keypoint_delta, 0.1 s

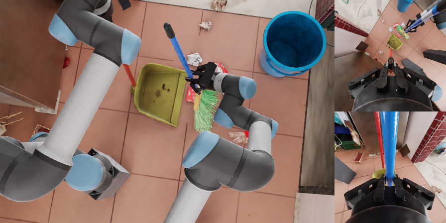R 94 1644 427, -68 66 33, 41 -3 91, 20. L -186 1227 483, 3 100 -2, 49 -3 -87, 14. Camera 987, 0 99 17, 100 0 0

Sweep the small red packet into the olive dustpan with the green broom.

R500509501508500519492501483 L494505500494500513507499489
